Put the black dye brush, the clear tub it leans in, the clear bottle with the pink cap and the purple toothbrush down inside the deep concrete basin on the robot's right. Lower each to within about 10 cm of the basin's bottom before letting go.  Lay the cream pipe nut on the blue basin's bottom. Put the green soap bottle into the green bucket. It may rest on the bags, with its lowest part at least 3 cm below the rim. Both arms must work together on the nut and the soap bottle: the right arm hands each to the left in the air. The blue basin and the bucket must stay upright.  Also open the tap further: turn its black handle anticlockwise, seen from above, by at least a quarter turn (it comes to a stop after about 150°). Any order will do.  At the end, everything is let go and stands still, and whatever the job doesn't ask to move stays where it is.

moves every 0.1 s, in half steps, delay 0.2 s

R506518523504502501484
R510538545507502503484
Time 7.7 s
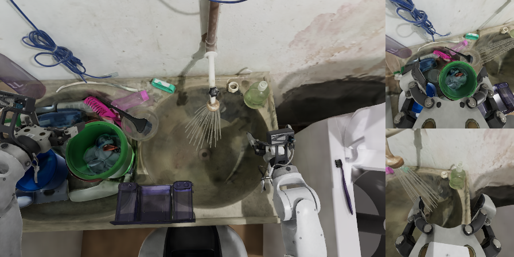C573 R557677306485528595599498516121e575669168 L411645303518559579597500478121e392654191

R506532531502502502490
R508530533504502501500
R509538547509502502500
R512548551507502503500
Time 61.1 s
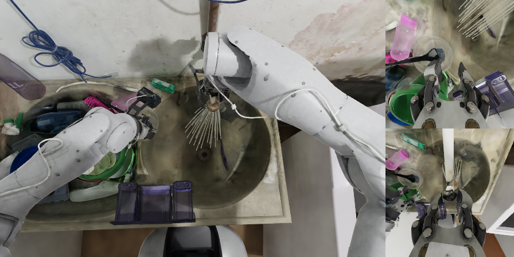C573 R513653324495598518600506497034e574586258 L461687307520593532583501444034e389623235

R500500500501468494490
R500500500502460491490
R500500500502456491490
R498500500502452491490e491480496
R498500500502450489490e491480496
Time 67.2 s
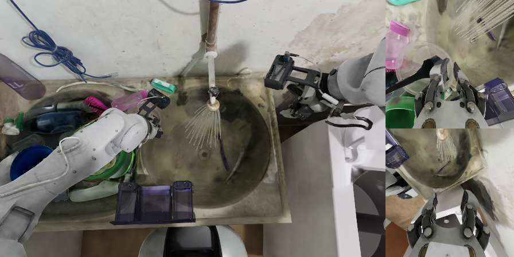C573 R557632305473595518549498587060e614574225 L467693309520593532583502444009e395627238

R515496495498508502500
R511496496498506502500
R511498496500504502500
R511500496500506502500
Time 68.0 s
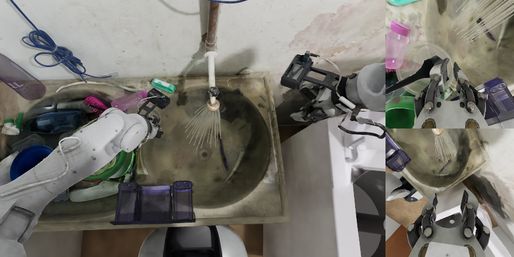C573 R563631302471594519557502582060e618575220 L467693309520593532583502444009e395627238

hold
hold
hold
hold
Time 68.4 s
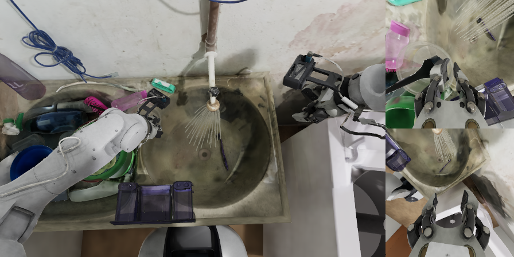C573 R564631302471594519558502582060e617574219 L467693309520593532583502444008e395627238

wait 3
L524510485498508500492
L548520473496514501492
L562530464496518501492
L560534462496518501492
L556534463496518499492
L555536465496518499492
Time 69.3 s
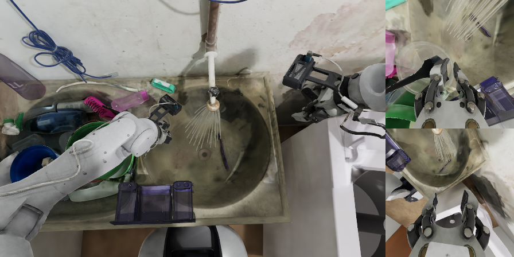C573 R564631302471594519558502582060e617574219 L477696304523593528577501436008e399629240

L553540468496516501492
L555542467496516501492
L553544468494516501492
L551548470494516501492
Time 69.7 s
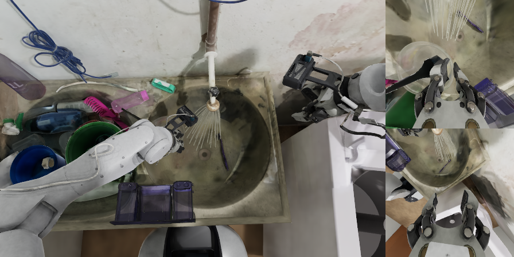C573 R564631302471594519558502582060e617574219 L488703297526594523568499426008e405633242

L550548472496516501492e543530500
L547550471496516501492e542532498
L547552471494516501492
L546552473496516501492
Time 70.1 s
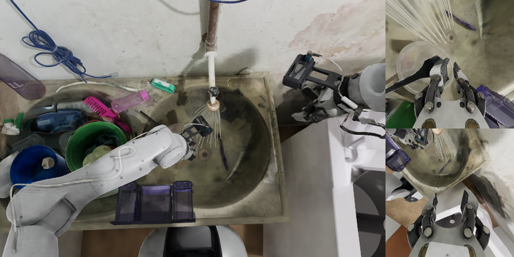C573 R564631302471594519558502582060e617574219 L498712292528594517558497419008e413637243

L546554475496514501492
L544558475496514501492
L542558476496516501492
L540558476494516501492
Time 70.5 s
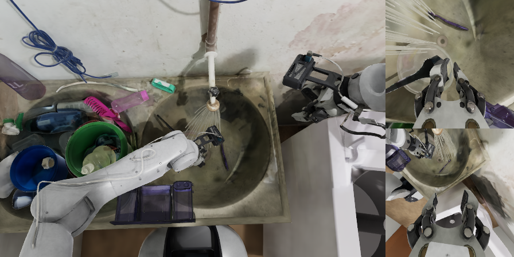C573 R564631302471594519558502582060e617574219 L507721287530595511550495413008e421641243

L541558478494514501492
L541560480496514501492
L539562480496516501492
L536564483496516501492
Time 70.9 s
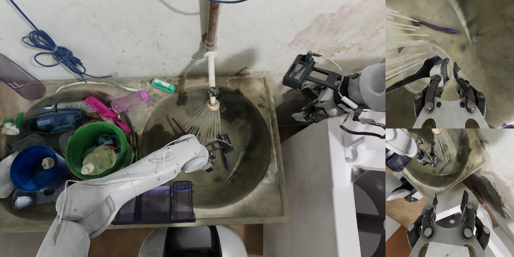C573 R564631302471594519558502582060e617574219 L517734282531595504538491408008e434644243

L528554487498512502492
L517548491498506502492
L507546495
L498546498
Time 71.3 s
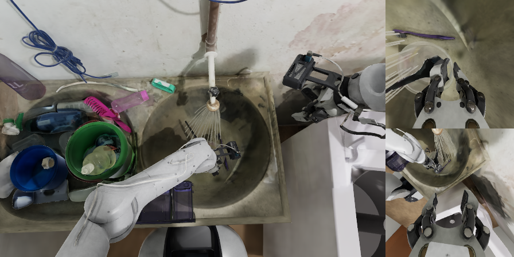C573 R564631302471594519558502582060e617574219 L524745279531595499528489405008e449646240

L497542496
L499524496500500502528
L500508498500500502529
L500502500500500500522
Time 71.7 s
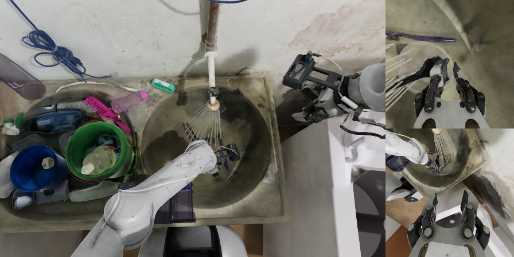C573 R564631302471594519558502582060e617574219 L524753279531595498527489404011e459646237

L500502500500500500505
hold
hold
hold
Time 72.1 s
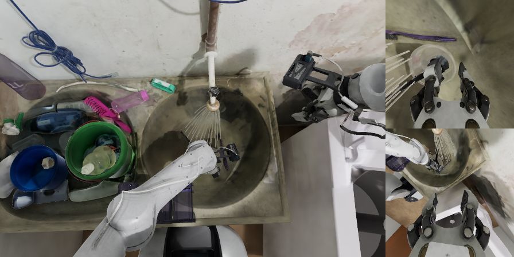C573 R564631302471594519558502582060e617574219 L524753279531595498528489405035e459646237

L498478498
L496454499
L497428505
L497416505
L497410505e437496512
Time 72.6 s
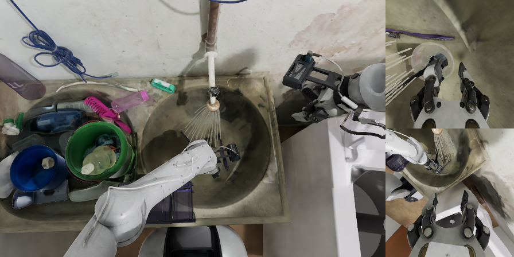C573 R564631302471594519558502582060e617574219 L523747279530595498528489405035e451646239

L495410505e449496508
L502446502
L503482504
hold
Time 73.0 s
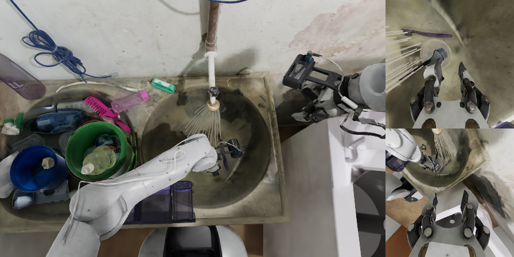C573 R564631302471594519558502582060e617574219 L522731279530595498527489404035e440645242

hold
L474486511505502507540
L449472522510502512540
L441468531512502512530
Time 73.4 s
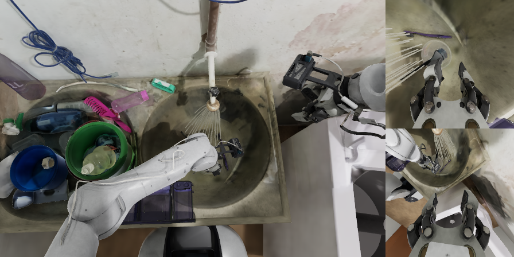C573 R564631302471594519558502582060e617574219 L521729279530596498527490404042e438644243

L441470531512502510511
L441470531512502510500
L441472531510500508500
L441474533510498508500
